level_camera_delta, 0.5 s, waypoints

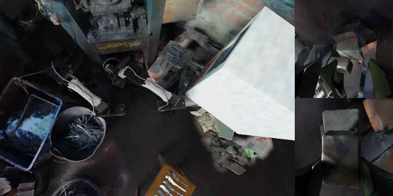R -252 1091 406, -44 84 31, 53 -3 84, 62. L -436 1045 327, 30 95 -9, -55 25 80, 86. Camera 1323, 4 98 18, 100 -4 0

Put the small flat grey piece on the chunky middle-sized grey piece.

R494508505502500503459 L500500500500500500501
